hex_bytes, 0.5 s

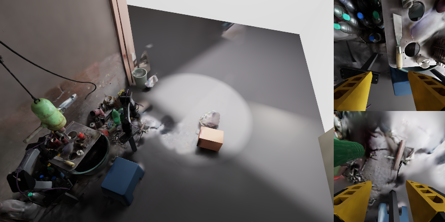R -374 1542 1136, -1 100 4, 100 1 -8, 66. L -912 1263 518, -5 100 2, 46 0 89, 68. Camera 1418, 0 78 63, 100 0 0

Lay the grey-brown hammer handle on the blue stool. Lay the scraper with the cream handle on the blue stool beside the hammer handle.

886918B4C8007729934D573D8E097F80276A78548A
